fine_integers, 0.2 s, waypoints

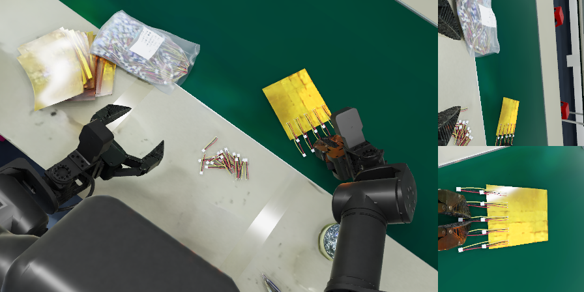R 504 -82 7, 24 44 -87, 88 -48 0, 5. L 287 235 138, 84 -10 -54, -14 -99 -3, 95. Camera 155 -38 1164, 17 12 -98, 60 -80 0
50370,-8206,661,-24087,-14328,-6417,497,28691,23465,13788,27142,-2091,14878,9460

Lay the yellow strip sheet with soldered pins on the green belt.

50524,-8102,1002,-24084,-14338,-6451,2414,27313,25127,13217,27986,-1733,14917,5516
